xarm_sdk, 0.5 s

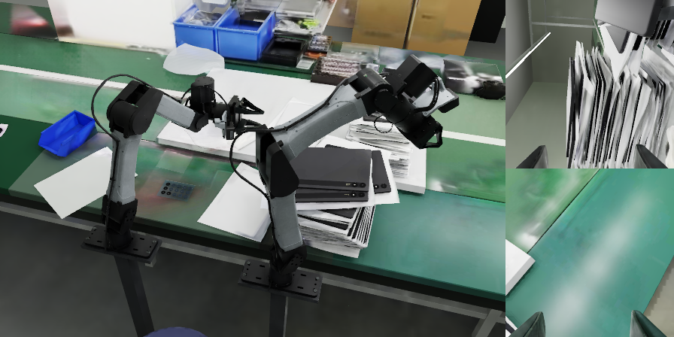R 201 -519 375, 43 -62 -66, -82 -57 0, 45. L 381 -65 222, -1 -100 -2, -8 2 -100, 46. Camera -739 -362 1007, 74 21 -64, 27 -96 0
right.set_servo_cartesian([200.8, -519.0, 375.4, -179.7, -48.8, -55.3])
right.set_gripper_position(392)
left.set_servo_cartesian([381.1, -65.4, 221.9, -91.0, -4.5, 179.7])
left.set_gripper_position(397)

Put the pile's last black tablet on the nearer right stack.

right.set_servo_cartesian([200.8, -519.0, 375.4, -179.8, -48.7, -55.3])
right.set_gripper_position(400)
left.set_servo_cartesian([374.5, -65.5, 229.9, -90.6, -1.0, 177.7])
left.set_gripper_position(398)
